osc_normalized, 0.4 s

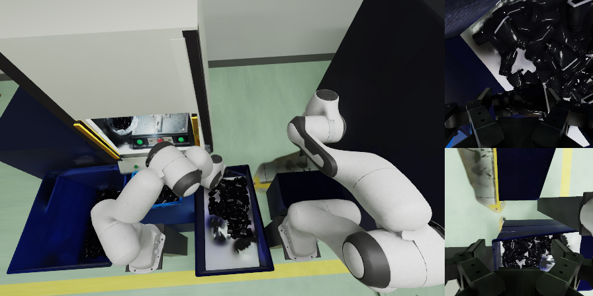R 324 -387 295, -4 0 -100, -100 2 4, 85. L 299 31 -154, -15 8 -98, -55 -84 2, 69. Camera -121 -18 1128, 49 -1 -87, -7 -100 -2

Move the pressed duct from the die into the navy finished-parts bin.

[0.000, 0.000, 0.000, 0.000, 0.000, 0.000, -1.00, -0.016, -0.020, -0.302, 0.011, 0.013, -0.008, 0.31]
